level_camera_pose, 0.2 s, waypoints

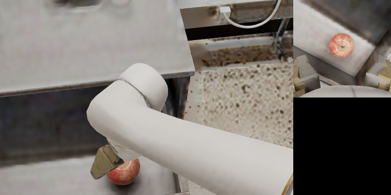R -48 782 359, -12 98 16, 79 0 61, 131. Camera 687, 0 84 54, 100 0 0
R488695340488598516579500561131

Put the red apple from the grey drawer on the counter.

R486702339488598515579500561130
